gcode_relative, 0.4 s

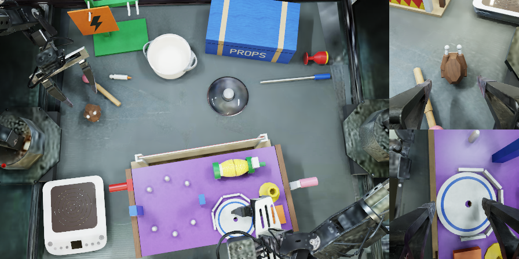R -212 -76 139, 10 55 -83, 97 14 21, 62. L 123 311 57, -73 -41 -55, -49 87 -1, 63. Camera -163 12 949, 21 1 -98, -2 -100 -1

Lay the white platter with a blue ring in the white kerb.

T1 G91 G1 X-0.9 Y-0.8 Z-0.4 A0.0 B0.0 C0.0 S62.9
T2 G91 G1 X0.0 Y0.0 Z0.0 A0.0 B0.0 C0.0 S63.2
